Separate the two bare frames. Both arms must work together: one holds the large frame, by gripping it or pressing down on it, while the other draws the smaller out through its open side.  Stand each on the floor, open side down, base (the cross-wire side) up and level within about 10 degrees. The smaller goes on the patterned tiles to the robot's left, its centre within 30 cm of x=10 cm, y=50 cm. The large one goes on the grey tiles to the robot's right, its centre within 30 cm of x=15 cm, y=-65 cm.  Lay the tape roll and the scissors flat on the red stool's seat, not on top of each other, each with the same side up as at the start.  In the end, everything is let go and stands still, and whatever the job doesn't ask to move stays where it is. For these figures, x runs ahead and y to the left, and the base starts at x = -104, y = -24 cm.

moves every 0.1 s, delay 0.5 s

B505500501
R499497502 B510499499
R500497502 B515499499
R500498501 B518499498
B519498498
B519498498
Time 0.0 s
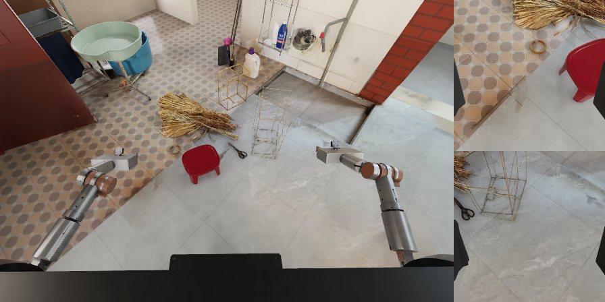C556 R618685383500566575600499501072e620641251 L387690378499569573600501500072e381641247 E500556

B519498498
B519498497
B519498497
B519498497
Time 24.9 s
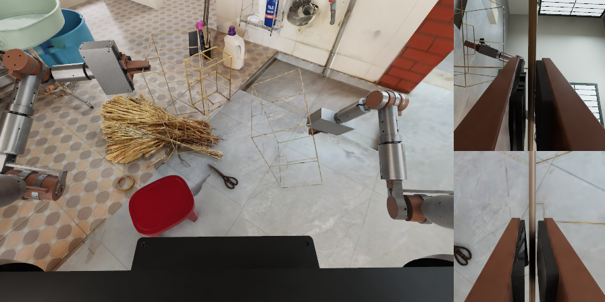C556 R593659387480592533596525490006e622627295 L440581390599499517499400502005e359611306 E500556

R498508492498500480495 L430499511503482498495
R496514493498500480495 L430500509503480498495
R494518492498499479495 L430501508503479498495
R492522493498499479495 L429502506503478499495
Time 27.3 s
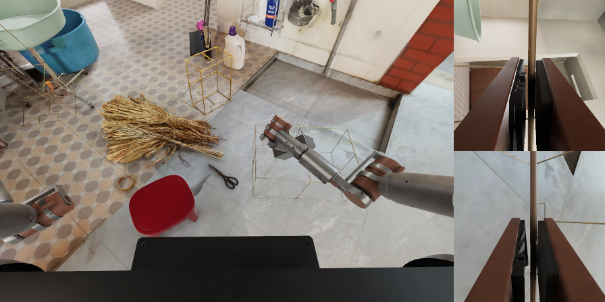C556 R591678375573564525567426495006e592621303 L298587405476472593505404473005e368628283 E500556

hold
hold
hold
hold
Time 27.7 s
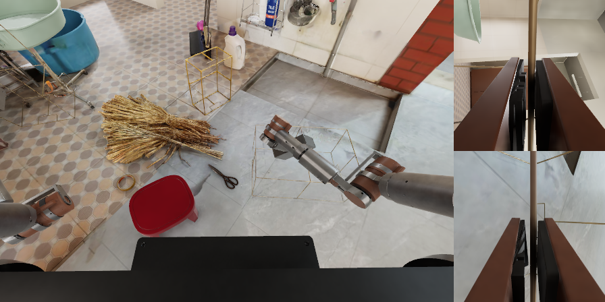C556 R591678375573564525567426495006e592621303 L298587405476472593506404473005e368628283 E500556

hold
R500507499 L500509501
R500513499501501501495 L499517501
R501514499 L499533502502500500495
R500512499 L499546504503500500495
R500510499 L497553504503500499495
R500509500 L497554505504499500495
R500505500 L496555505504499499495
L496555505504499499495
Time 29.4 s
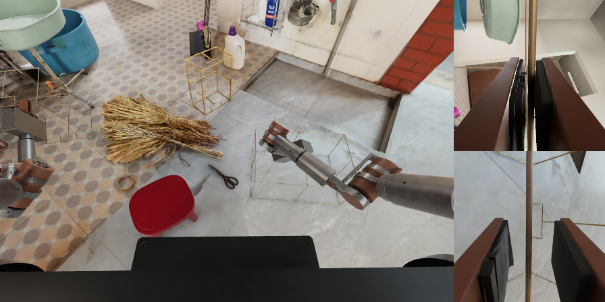C556 R592686375573564525567426494022e589621302 L297633405476464590509407465005e366621293 E500556

R468487485495488514522 L512521446495500499495
R466491483492483520522 L512524446491500497495
R466492481492481522506 L513527447488500497495
R466491481492481523500 L513530449484500497495
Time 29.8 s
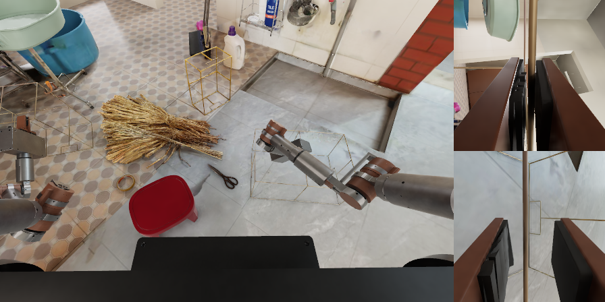C556 R587682373573564525567426494022e589621301 L302638387476463590509407464005e376631282 E500556

R466492480491481523500 L513533450482500496495
R466491480491481522500 L513535451482500496495e524501454
R466491481492481522500 L512538454481500496495e520499459
R467491482492482521500 L510540456481499495494
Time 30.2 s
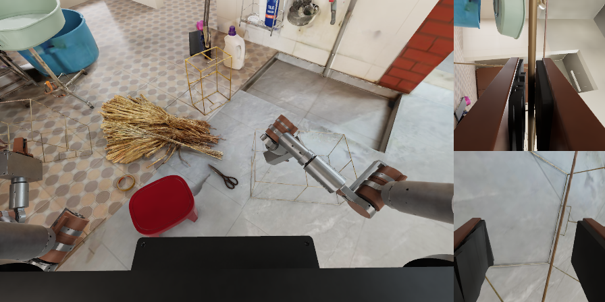C556 R572676367549581531581444516044e596625297 L307645364476471592508404472006e388638264 E500556

R477494486494488515500e505505492 L510543459480500495495
R486496492496493510500e501504494 L510546461480500495495
R494499496498496505500 L508549465480500495495
L507551468480500494495
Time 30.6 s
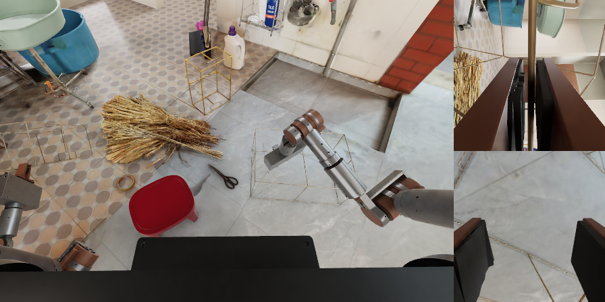C556 R554672357504596526585482550044e606629292 L312661342474501597502400501006e398639242 E500556

L507552472479500494495
L506553475479499495495
L505554479480499495495
L505556481480500495495e491503506
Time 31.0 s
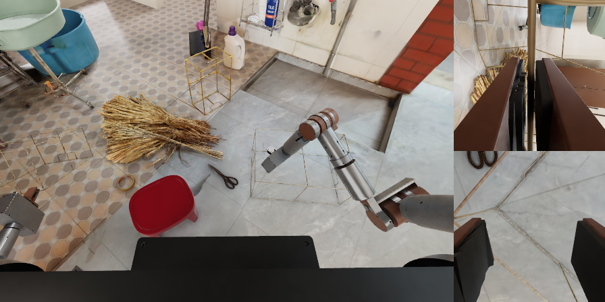C556 R547670353486597519579499561044e608631290 L315677328474527593496404527006e402638230 E500556

L503549487483500496495e489503508
L502543491486500496495
L502534495491499497495
L502527498495499498495
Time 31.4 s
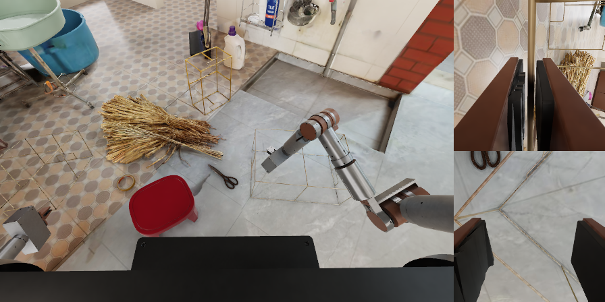C556 R547670353485597519579500562044e609631290 L317699316477556580489417555006e402637227 E500556

L501522498497500498495
L500519498498500499495
L500510499
L502503500
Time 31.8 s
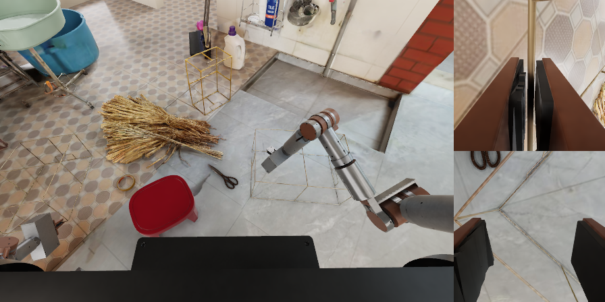C556 R547670353485597519579500562044e609631290 L318719310480574564485433573006e399639231 E500556

hold
hold
L500501500500499499514
L500501500500499499509
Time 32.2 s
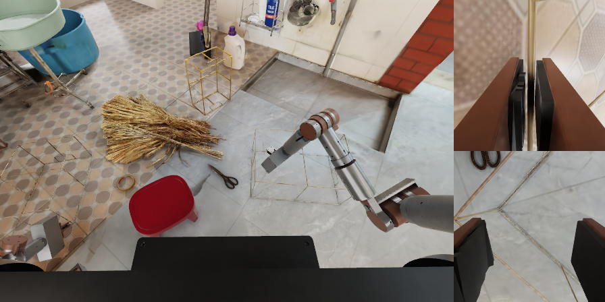C556 R547670353485597519578500562044e609631290 L319728309481577561484437576006e396639234 E500556

hold
hold
hold
hold
hold
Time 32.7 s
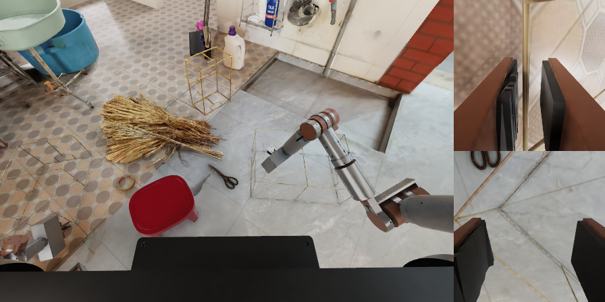C556 R547670353485597519578500562044e609631290 L319728309482577561483437576014e396639234 E500556

hold
hold
L502497491
L504494482
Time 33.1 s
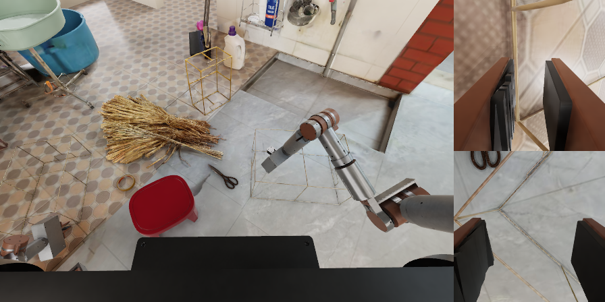C556 R547670353485597519578500562044e609631290 L319729309482578560483437576015e396639234 E500556

L505488474
L506481471
L507466472498503500527
L508454474497506499527
L508454487493515497510e479493471
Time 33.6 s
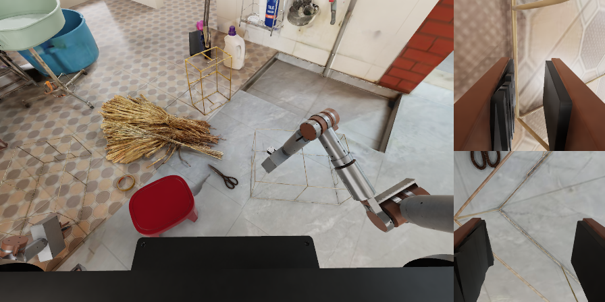C556 R547670353485597519578500562044e609631290 L320728307482577561483437575015e397639232 E500556

L508458499490523494500e452495477
L506456506489527494500
L506455506488528494500
L507455508488529495500
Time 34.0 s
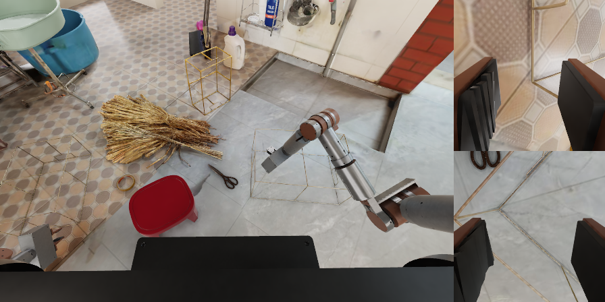C556 R547670353485597519578500562044e609631290 L323716297485578560485438577037e400636223 E500556

L508455509488529495500
L514458515489529496500
L520461520490530498500
L530468528491530501500
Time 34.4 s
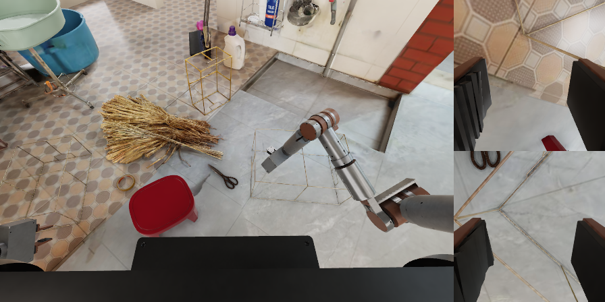C556 R547670353485597519578500562044e609631290 L329695296515588545511453588042e379633217 E500556

L538473534493530503500
L545482539496528505500
L547490542498525507500
L549496542499522508500
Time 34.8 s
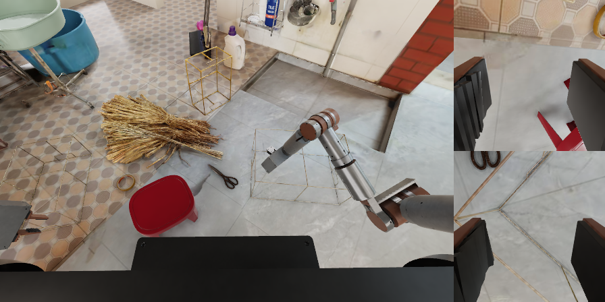C556 R547670353485597519578500562044e609631290 L334680299534591521541465584042e356628224 E500556

L549498543501521508500
L550501542501521508500
L550503542501520508500e521500559
L550508542502519507500e527501554
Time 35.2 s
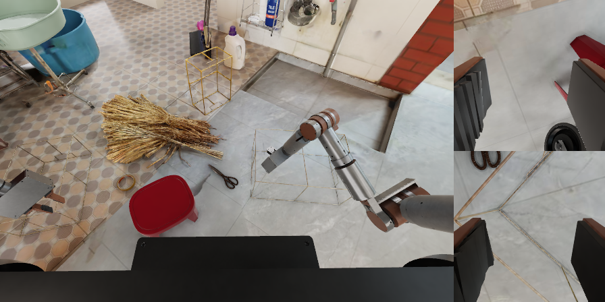C556 R547670353485597519578500562044e609631290 L351670314533594498574475563042e343625244 E500556

L551513542503518506500
L548521539503516506500
L546527537504515506500
L543534534504513504500
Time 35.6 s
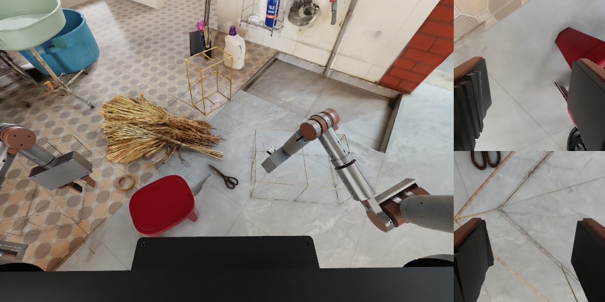C556 R547670353485597519579500562044e609631290 L374671333517598489593487533042e346624269 E500556

L541539532504511503500
L536542529505509503500
L533542526505508502500
L523531517503506501500
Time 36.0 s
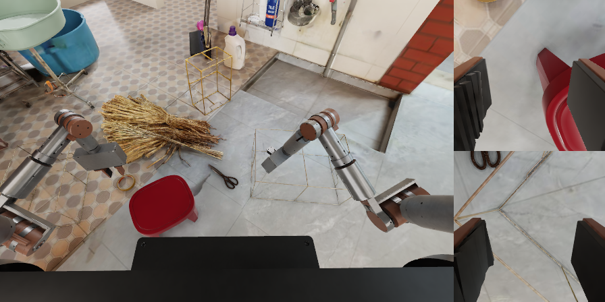C556 R547670353485597519579500562044e609631290 L391678348507599490599494512042e357624286 E500556

L515520511502504501500
L507510506
L502503501
hold
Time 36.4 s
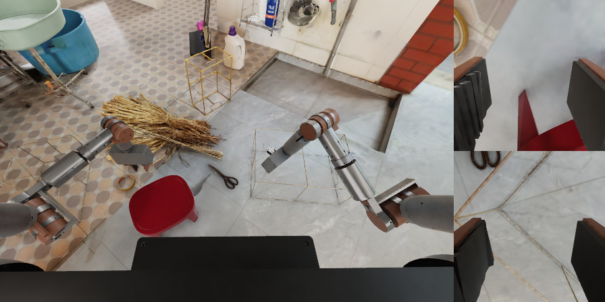C556 R547670353485597519579500562044e609631290 L409697363501600498600499495042e370624296 E500556

hold
hold
B503504505
B506508510
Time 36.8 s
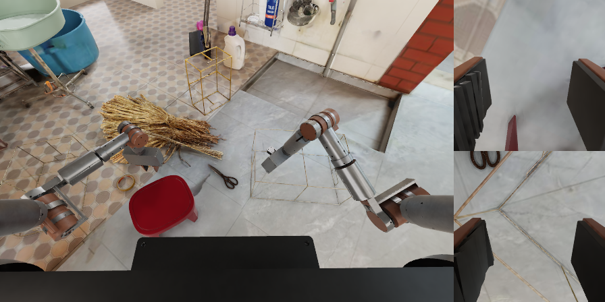C556 R547670353485597519579500562044e608631290 L413702366500600500600500492042e375624299 E500556

B508512513
B510515515
B511516517
B511517517
B511517517
B511517517
B511516518
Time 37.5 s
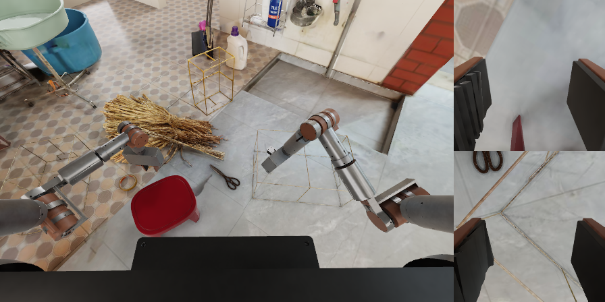C556 R547670353485597519579500562044e609631290 L413702366500600500600500492042e375624299 E500556

B511516518
B510516517
B510516518
B510516517
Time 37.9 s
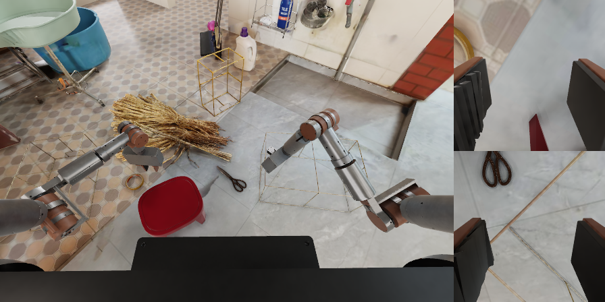C556 R547670353485597519579500562044e609631290 L413702366500600500600500492042e375624299 E500556

B511516517
B511516518
B511516518
B511516517
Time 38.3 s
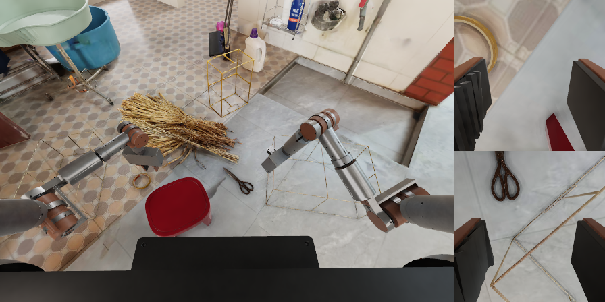C556 R547670353485597519579500562044e609631290 L413702366500600500600500492042e375624299 E500556

B511516518
B511516517
B511516517
B511516518
